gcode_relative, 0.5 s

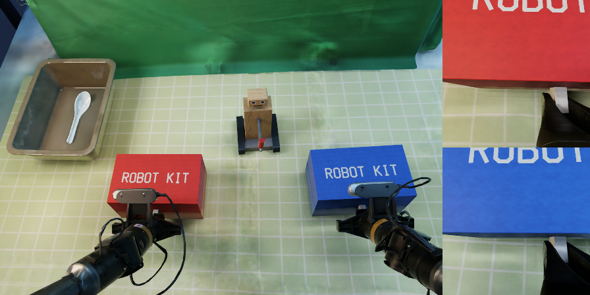R 281 -219 49, 55 5 -84, 8 -100 -1, 12. L 261 233 48, 54 0 -84, 0 -100 0, 12. Camera -2 5 851, 49 10 -87, 5 -100 -8

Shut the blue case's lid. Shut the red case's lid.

T1 G91 G1 X-0.2 Y-0.2 Z-0.2 A-0.2 B-0.2 C-0.1 S31.8
T2 G91 G1 X0.2 Y0.1 Z-0.5 A-0.1 B-0.2 C0.5 S32.3
